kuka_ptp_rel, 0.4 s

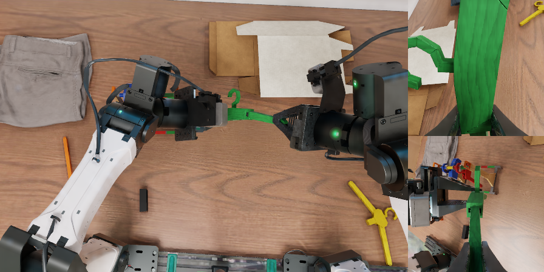R joints 18 74 89 -67 -30 21, 261 -80 350, 37 63 -69, 25 -78 -58, 10. L joints -18 83 63 -31 47 57, 304 25 237, 20 -82 -54, -97 -8 -24, 22. Camera 48 39 921, 29 2 -96, 6 -100 0

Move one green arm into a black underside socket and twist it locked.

R: PTP_REL {A1 1.32, A2 1.09, A3 2.23, A4 -1.73, A5 2.13, A6 -26.10}
R: GRIP(0.0)
L: PTP_REL {A1 -0.03, A2 0.04, A3 0.04, A4 -0.07, A5 -0.08, A6 -0.17}
L: GRIP(6.5)
